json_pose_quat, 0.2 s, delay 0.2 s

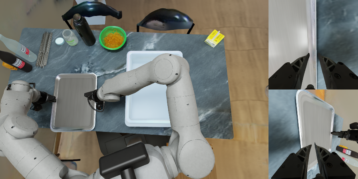R 385 147 92, 20 59 -79, 26 74 62, 16. L 475 405 23, -4 -11 -99, 32 94 -12, 32. Camera 141 -61 970, 23 -7 -97, -33 -94 -2
{"right": {"position": [0.385, 0.147, 0.092], "rotation": [0.053, 0.157, 0.932, 0.323], "gripper": 0.016}, "left": {"position": [0.475, 0.405, 0.023], "rotation": [0.011, -0.165, -0.984, 0.059], "gripper": 0.032}}

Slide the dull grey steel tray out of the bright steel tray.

{"right": {"position": [0.385, 0.151, 0.083], "rotation": [0.052, 0.159, 0.934, 0.315], "gripper": 0.015}, "left": {"position": [0.476, 0.404, 0.045], "rotation": [0.011, -0.165, -0.985, 0.055]}}
